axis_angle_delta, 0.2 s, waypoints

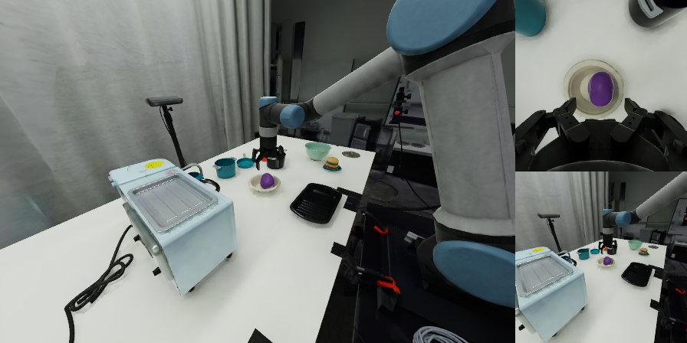R 633 -114 109, 0 1 -100, -68 -73 0, 85. Camera 298 508 469, 47 -74 -48, -85 -53 -2

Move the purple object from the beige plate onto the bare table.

position: 0.1 -0.1 -1.6; rotation: -0.59 -0.38 -0.71 0.8
